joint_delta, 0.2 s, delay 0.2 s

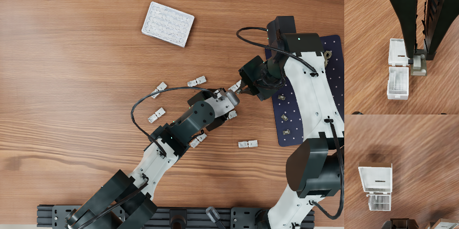R joints 4 132 103 -78 -19 53, 370 -171 45, -28 34 -90, -79 -62 1, 10. L joints -45 118 53 31 8 4, 344 -116 40, 49 -65 -57, -80 -60 0, 34. Camera 294 17 894, 0 1 -100, 2 -100 -1

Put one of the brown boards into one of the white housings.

R505497504500504507495 L500500500500496500499
